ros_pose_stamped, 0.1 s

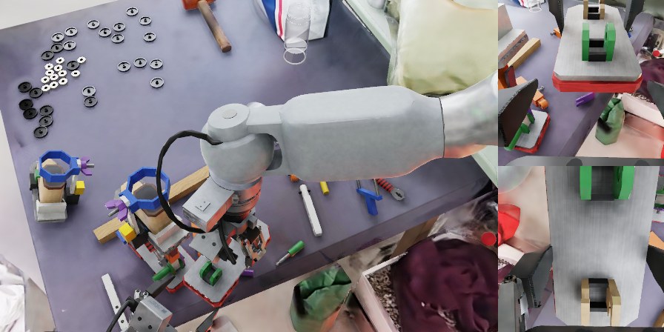R 452 -71 194, -5 8 -100, 88 48 0, 76. L 411 11 193, 46 -82 -35, -87 -49 -1, 95. Camera 107 52 1030, 50 -23 -84, -42 -91 0
right_pose: {position: {x: 0.4516, y: -0.0709, z: 0.1942}, orientation: {x: -0.508, y: -0.860, z: -0.025, w: 0.041}}
right_gripper: {position: 0.0760}
left_pose: {position: {x: 0.4113, y: 0.0110, z: 0.1931}, orientation: {x: 0.707, y: -0.418, z: 0.493, w: 0.287}}
left_gripper: {position: 0.0946}

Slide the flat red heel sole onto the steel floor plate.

right_gripper: {position: 0.0619}
left_pose: {position: {x: 0.4064, y: 0.0174, z: 0.1968}, orientation: {x: 0.705, y: -0.418, z: 0.494, w: 0.290}}
left_gripper: {position: 0.0943}
